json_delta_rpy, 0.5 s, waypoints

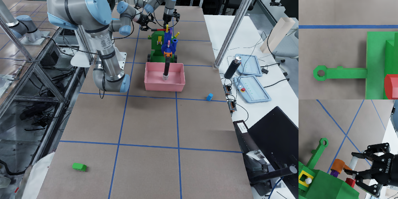R 382 44 349, 64 44 -63, 52 35 78, 46. L 482 163 221, -13 -1 -99, -1 -100 2, 52. Camera 420 -1132 1012, -3 57 -82, 100 5 0

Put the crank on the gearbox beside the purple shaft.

{"right": {"position": {"x": 0.1, "y": -0.2, "z": 0.0}, "rotation": {"roll": 0.0, "pitch": 0.0, "yaw": -0.1}}, "left": {"position": {"x": 0.2, "y": -2.9, "z": -0.3}, "grip": 0.20}}
